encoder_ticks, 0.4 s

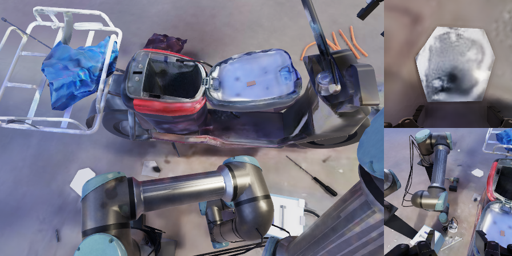R joints 70 -66 46 -38 -72 37, 538 -238 1036, -36 46 -81, 86 50 -10, 62. L joints 22 19 89 -198 -90 90, 269 -27 3, 0 0 -100, 38 -93 0, 87. Camera 93 28 1397, 41 16 -90, 17 -98 -9
2845,1299,2567,1612,1229,2466,62,2303,2266,3057,-204,1024,3075,87

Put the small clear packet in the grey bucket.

2845,1299,2567,1612,1229,2466,62,2303,2270,3052,-203,1025,3074,88
